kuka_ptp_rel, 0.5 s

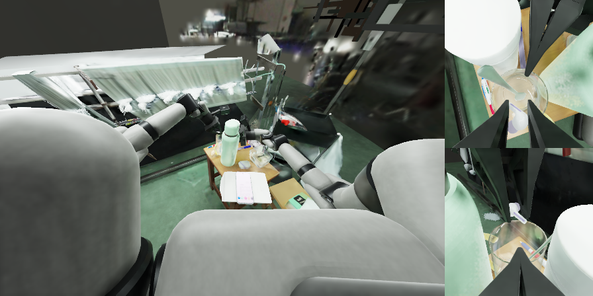R joints -15 25 -20 -92 18 5 -61, 577 8 130, 18 96 -21, 98 -18 2, 0. L joints -42 35 -36 -99 4 43 -65, 581 57 153, 11 -55 -83, -98 -19 0, 18. Torso joints 300. Base. Camera 63 57 556, 70 -2 -71, -1 -100 2

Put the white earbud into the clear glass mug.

R: PTP_REL {A1 -0.01, A2 0.01, A3 0.06, A4 -0.07, A5 0.02, A6 0.08, A7 -0.05}
L: PTP_REL {A1 -0.59, A2 -1.48, A3 -0.48, A4 1.75, A5 -1.10, A6 -1.53, A7 -1.22}
L: GRIP(13.7)
